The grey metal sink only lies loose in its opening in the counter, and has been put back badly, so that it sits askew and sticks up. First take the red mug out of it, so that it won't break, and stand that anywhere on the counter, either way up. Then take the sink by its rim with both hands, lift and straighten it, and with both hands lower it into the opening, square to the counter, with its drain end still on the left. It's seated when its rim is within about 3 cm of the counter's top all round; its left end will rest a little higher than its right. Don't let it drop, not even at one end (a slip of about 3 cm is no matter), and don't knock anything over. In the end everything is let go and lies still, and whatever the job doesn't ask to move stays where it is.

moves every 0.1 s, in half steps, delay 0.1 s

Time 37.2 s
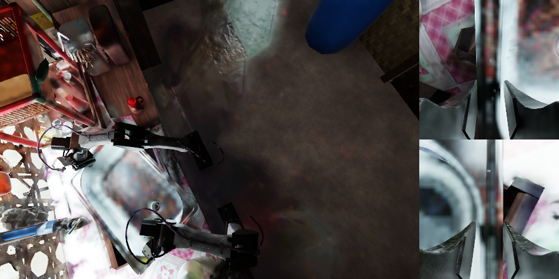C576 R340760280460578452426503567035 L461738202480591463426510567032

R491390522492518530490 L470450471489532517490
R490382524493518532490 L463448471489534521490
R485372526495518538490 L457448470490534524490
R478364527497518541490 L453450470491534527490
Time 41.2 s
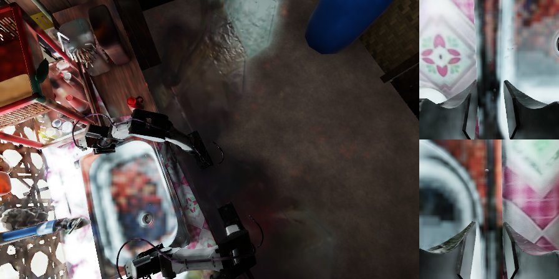C576 R362758298435570471462503592035 L442743178452583473460506592032

R465438498504494529490 L473492491496498512490
R465438498504494529490 L474492489496498512490
R465438498504494529490 L474494489496498512490
R466442496504494527490 L476494490496498512490
R469456496504494522490 L481494493496498509490
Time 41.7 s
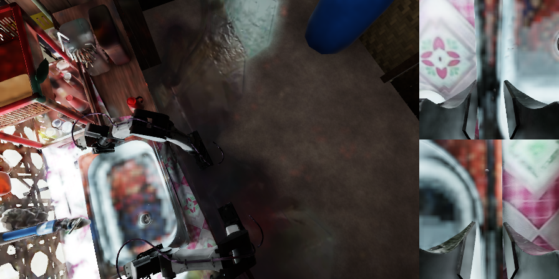C576 R361755299432568471462502593035 L441743177450582473460505592032

R476472495504494518490 L489496495496498504490
R482486496504494511490 L496496496
R487492496504496509490 L500498496
R490494497504496506490 L504498497
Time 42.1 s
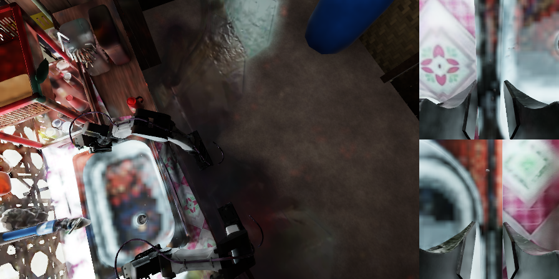C576 R359751298429563470462500592035 L439742177447580473460504592032

R492496498504496504490 L504498497
R494498499 L504498497
R496500500 L504498497
R496500503 L504498497
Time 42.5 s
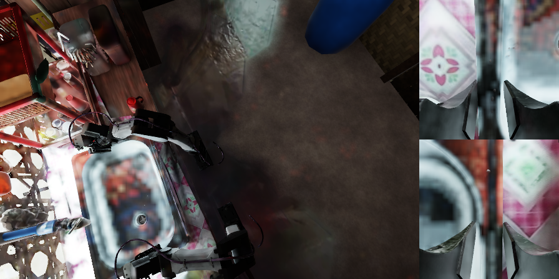C576 R358750298428562470460498592035 L439742177447580473459504591032

L504498497
L504498497
L504498497
L504498497
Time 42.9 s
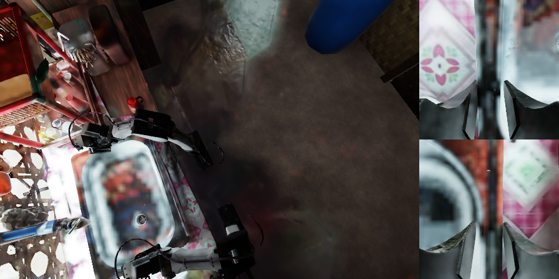C576 R358750298428562470460498592035 L439742177447580472459505591032

L504498497
L502498496
L502498496
L502498496
R488496505504502506490 L483492494500500509490
R478490509504504513490 L462486492497502519490
R479496507504504513490 L462496490499502520490
R479504507505504512490 L464506491499502520490
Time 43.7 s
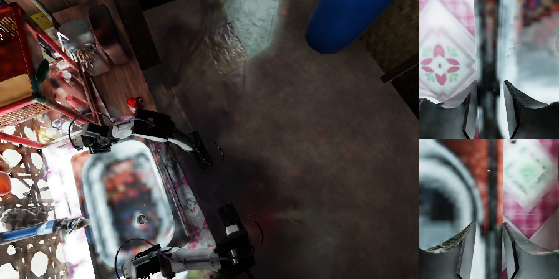C576 R357750298427561470459497591035 L438742177447580472459505591032

R489518504504504506490 L477520493500502513490
R500532504504504500490 L492530494504502506490
R506542505503504495490 L500534496504500502490
R508544506501504494490 L500526496
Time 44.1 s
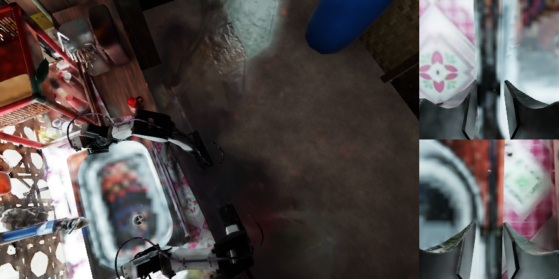C576 R355748297424558470459493591035 L437744176444578471459505591033

R511546505499504493490 L504526497504500500490
R513550506500504491490 L504526496
R515552505498506490490 L507528495505500498490
R515554505498506490490 L509532496
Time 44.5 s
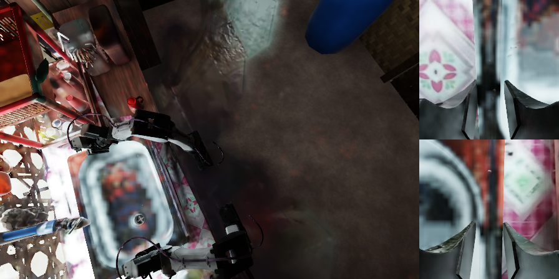C576 R355748297424558470458492590035 L437746177445579472459505591033

R515556505498506490490 L511532496505500498490
R516556504496506489490 L513532497506500496490
R514552503496506489490 L508526497
R512546504496506491490 L506522496
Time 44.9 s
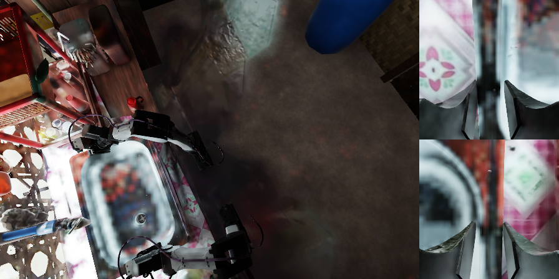C576 R356750297425560471458491590035 L438748177447580472459505591033

R512542504496506491490 L506520496
R512540504496506491490 L506518496
R512540504496506491490 L506518496
R512540504496506491490 L506518496
R511538505495506493490 L504516497
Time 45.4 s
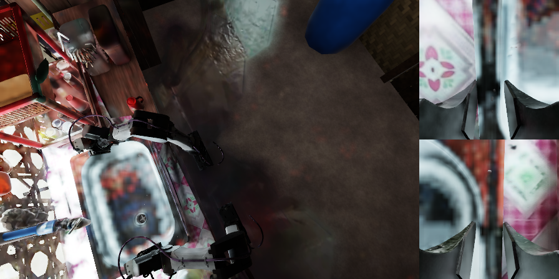C576 R356751296426560471458492590035 L439749177447580472459505591033

R510530507496506494490 L500510500
R504514509496506496490 L495500502
R499502506496506498490 L492494503504500506490
R497496505496506500490 L492494503502500505490
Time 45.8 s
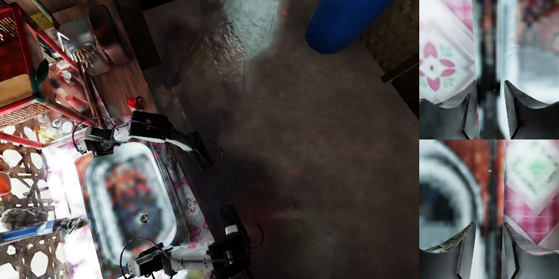C576 R358756296428562470457493590035 L440752176449582473460505591033

R498496504496504500490 L492494503502498505490
L496494504
L497496505
L497496505
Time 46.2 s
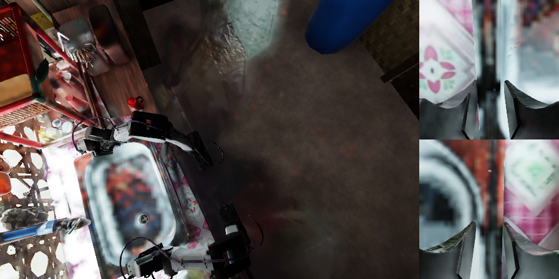C576 R357756296427561470458493590035 L439752176448581473460505592033

L498496504
L500496504
L500498504
L500498504
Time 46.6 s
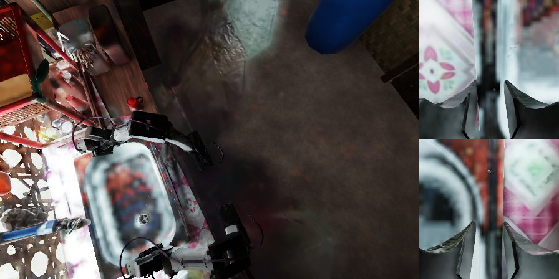C576 R357756296427561471458494591035 L439751176447581473460505592033

hold
hold
hold
hold
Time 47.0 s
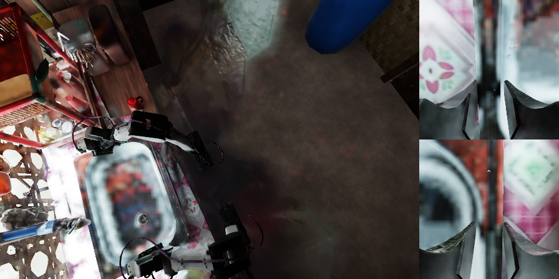C576 R357756297427561471459494591035 L439752176447581473460504591032

R496498498501500503490 L495494497498500504490
R491494500502500505490 L487492496498500508490
R491498500 L487496496498500508490
R491502500 L487498496498500508490
R494508499 L487502496496500507490
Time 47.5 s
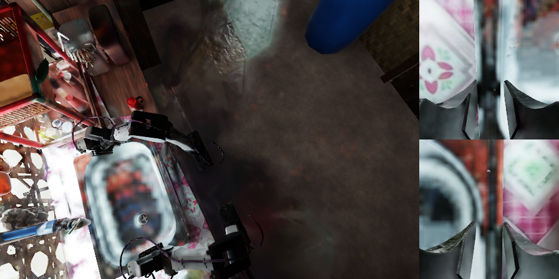C576 R357755297426561471459494591035 L439752176447580473459503591032

R494512499 L488504496497500505490
R496518500 L487506496497500505490
R496522498 L487508494
R498524499 L487512494
